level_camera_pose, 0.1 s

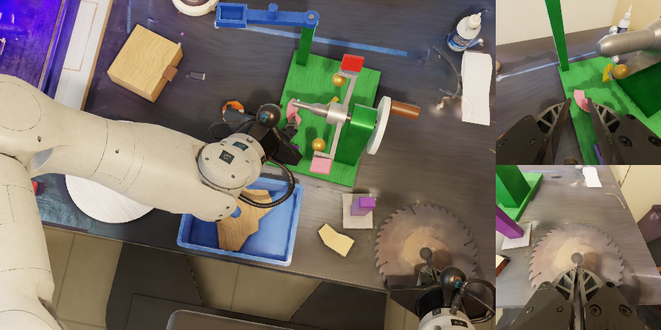R 309 1043 72, 12 79 60, 98 0 -20, 0. L 66 1026 343, 44 64 63, 82 0 -57, 33. Camera 1068, 0 97 23, 100 0 0
R577761268512579560598500480000 L516757336544564563582500443033

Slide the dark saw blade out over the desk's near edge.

R577761270511584554598500480000 L518758337544564563582500443034
